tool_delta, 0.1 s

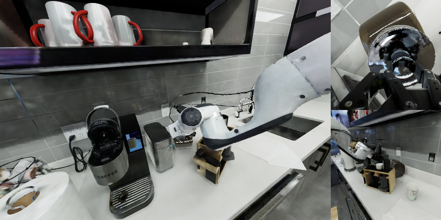R 77 375 591, 0 65 76, 86 38 -33, 42. Camera 550, -4 34 94, 99 11 0

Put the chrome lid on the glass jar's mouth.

R500499504500500500460
